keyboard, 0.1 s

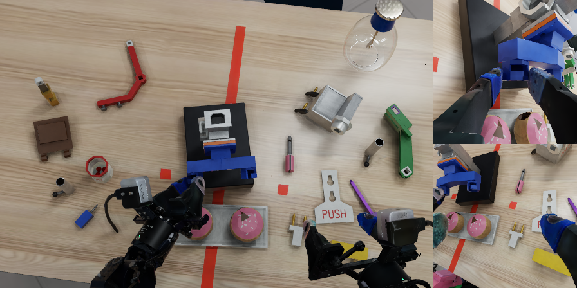R 174 731 131, -37 52 77, 90 39 18, 90. L -39 814 211, 45 32 83, 72 -69 -13, 26. Camera 895, 0 95 32, 100 0 0

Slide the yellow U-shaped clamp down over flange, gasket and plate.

R> d5 f9 s3 k1 e1 l2 L> x14
